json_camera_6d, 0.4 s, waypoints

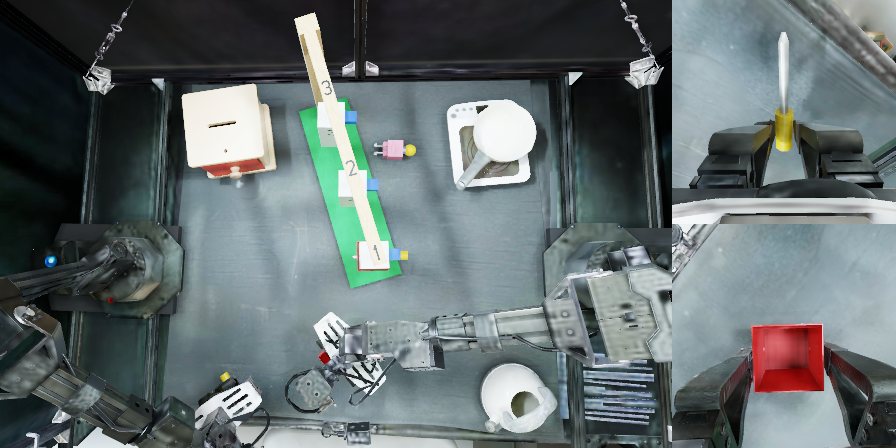R 2 261 786, -28 42 87, -64 -75 16, 52. L -208 312 778, -6 -4 100, -82 58 -3, 14. Camera 851, -5 -11 -99
{"right": {"position": [0.002, 0.261, 0.786], "rotation": [-0.719, 0.508, -0.475, -0.637, -0.755, 0.157], "gripper": 0.052}, "left": {"position": [-0.208, 0.312, 0.778], "rotation": [0.573, 0.817, 0.062, -0.817, 0.576, -0.028], "gripper": 0.014}}

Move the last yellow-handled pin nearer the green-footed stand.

{"right": {"position": [-0.026, 0.262, 0.784], "rotation": [-0.694, 0.509, -0.509, -0.650, -0.747, 0.141], "gripper": 0.039}, "left": {"position": [-0.203, 0.317, 0.778], "rotation": [0.491, 0.869, 0.061, -0.870, 0.493, -0.015], "gripper": 0.000}}
